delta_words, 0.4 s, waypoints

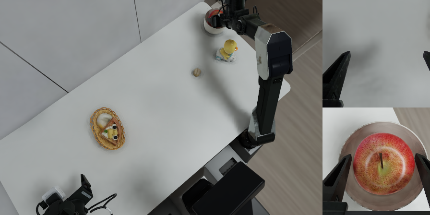R 255 778 631, -19 70 69, 97 1 26, 79. L -298 707 -83, -47 71 53, 75 0 67, 91. Camera 839, 0 97 26, 100 0 0

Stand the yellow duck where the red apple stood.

R right 1 up 21 near 2 tipaway 0 close 1 L right 0 open 1
